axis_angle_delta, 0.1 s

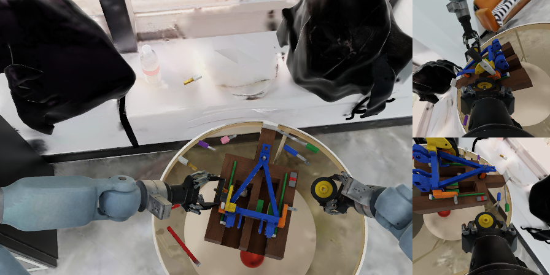R 558 -160 121, 27 39 -88, 96 -9 25, 71. L 437 106 140, 51 -65 -57, -80 -11 -60, 72. Camera 129 17 1232, 37 15 -92, 39 -92 0

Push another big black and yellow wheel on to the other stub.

right position: 0.1 -0.1 0.2; rotation: -0.26 -0.39 0.88 24.5; gripper: 3.0
left position: 0.0 0.0 0.0; rotation: -0.45 0.09 -0.89 0.1; gripper: 6.7
